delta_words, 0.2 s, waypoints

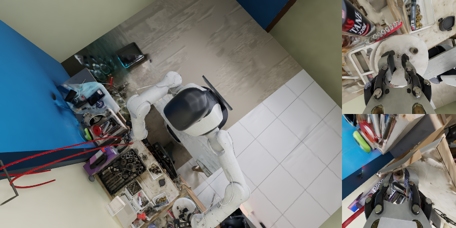R -382 1432 44, -64 76 -10, 77 62 -15, 29. L 77 1338 -496, -48 88 -6, -19 -3 98, 16. Camera 1453, 0 99 17, 100 0 0

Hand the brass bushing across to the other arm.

R right 0 tipaway 0 close 17 L left 1 open 5
